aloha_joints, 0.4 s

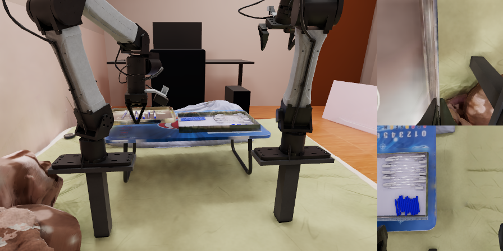R joints -12 78 99 -85 -5 -11, 275 -319 307, 45 -1 -89, -1 -100 0, 98. L joints -34 74 48 -67 0 52, 152 175 79, -4 4 -100, -100 -7 4, 2. Camera -620 75 295, 95 -8 -30, -9 -100 0
[-0.588, 1.296, 0.842, -1.175, -0.008, 0.915, 0.02, -0.212, 1.356, 1.730, -1.483, -0.091, -0.188, 1.00]

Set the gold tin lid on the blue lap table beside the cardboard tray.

[-0.386, 1.440, 0.911, -1.064, 0.009, 1.180, 0.00, -0.212, 1.356, 1.730, -1.483, -0.091, -0.188, 1.00]
